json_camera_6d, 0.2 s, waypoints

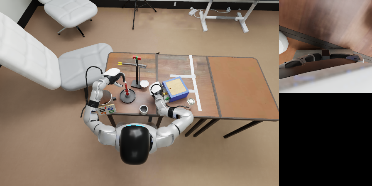R 137 12 1161, 22 34 91, -36 -84 40, 16, tips -19 121 167, -20 147 171, -20 111 95, -39 113 88, -57 125 83. L -115 -66 1059, 50 52 70, 33 -85 40, 24, tips 5 117 169, 5 153 171, 13 112 98, 34 115 95, 53 125 92. Camera 1067, 0 -49 -87
{"right": {"position": [0.137, 0.012, 1.161], "rotation": [-0.907, 0.416, 0.061, -0.358, -0.842, 0.404], "gripper": 0.016, "thumb": [-0.019, 0.121, 0.167], "index": [-0.020, 0.147, 0.171], "middle": [-0.020, 0.111, 0.095], "ring": [-0.039, 0.113, 0.088], "little": [-0.057, 0.125, 0.083]}, "left": {"position": [-0.115, -0.066, 1.059], "rotation": [-0.803, -0.027, 0.595, 0.328, -0.855, 0.403], "gripper": 0.024, "thumb": [0.005, 0.117, 0.169], "index": [0.005, 0.153, 0.171], "middle": [0.013, 0.112, 0.098], "ring": [0.034, 0.115, 0.095], "little": [0.053, 0.125, 0.092]}}

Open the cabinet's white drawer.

{"right": {"position": [0.093, 0.030, 1.153], "rotation": [-0.900, 0.431, 0.058, -0.371, -0.831, 0.415], "gripper": 0.001, "thumb": [-0.019, 0.121, 0.167], "index": [-0.020, 0.147, 0.171], "middle": [-0.020, 0.111, 0.095], "ring": [-0.039, 0.113, 0.088], "little": [-0.057, 0.125, 0.083]}, "left": {"position": [-0.115, -0.066, 1.060], "rotation": [-0.804, -0.022, 0.594, 0.321, -0.857, 0.403], "gripper": 0.030, "thumb": [0.005, 0.118, 0.169], "index": [0.005, 0.152, 0.171], "middle": [0.013, 0.112, 0.098], "ring": [0.034, 0.115, 0.095], "little": [0.053, 0.125, 0.092]}}
